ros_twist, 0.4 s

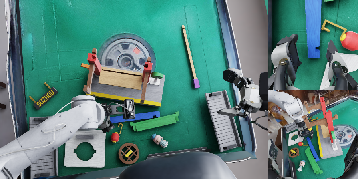R 324 -222 332, 36 93 -4, 90 -36 -26, 120. L 308 109 26, -3 -26 -96, -100 1 3, 46. Camera 216 33 1147, 17 -2 -98, -13 -99 0

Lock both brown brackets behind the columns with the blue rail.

right_twist: {linear: {x: 0.000, y: 0.000, z: 0.000}, angular: {x: 0.00, y: 0.00, z: 0.00}}
right_gripper: {position: 0.120}
left_twist: {linear: {x: -0.002, y: -0.007, z: -0.029}, angular: {x: 0.00, y: 0.00, z: 0.00}}
left_gripper: {position: 0.042}
